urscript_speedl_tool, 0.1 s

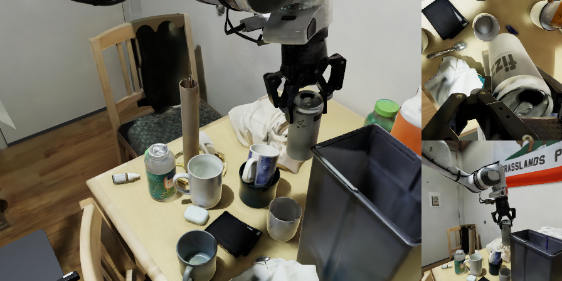R 174 411 558, 18 98 -7, 96 -15 25, 57. Camera 782, 0 65 76, 100 0 0

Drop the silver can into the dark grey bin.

speedl(in_tool([-0.052, 0.031, -0.262, -0.24, 0.10, 0.02]), a=5)
rq_move(83)
